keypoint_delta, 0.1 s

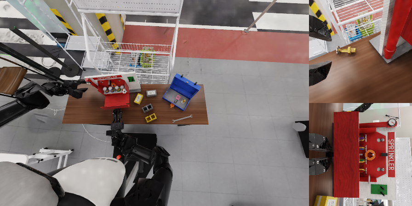R -287 743 154, -11 5 99, 99 0 11, 10. L -557 742 347, 17 86 48, -40 50 -77, 47. Camera 854, 0 97 26, 100 0 0

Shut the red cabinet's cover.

R501498502503500500493500500 L500500500498502496502498503
